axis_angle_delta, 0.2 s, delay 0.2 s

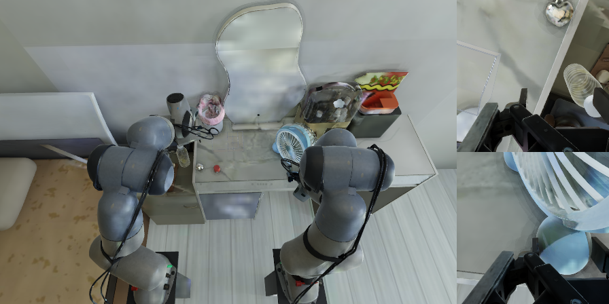R 451 -366 183, 69 10 -71, 14 -99 0, 59. L 583 160 266, 0 -7 -100, -34 94 -7, 75. Camera -122 -17 1369, 51 0 -86, -2 -100 -1

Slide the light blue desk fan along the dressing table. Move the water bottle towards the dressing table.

right position: -1.3 0.9 0.3; rotation: -0.04 0.89 -0.46 1.6; gripper: 8.8
left position: -3.8 -4.7 2.5; rotation: -0.29 0.48 0.83 15.9; gripper: 8.3
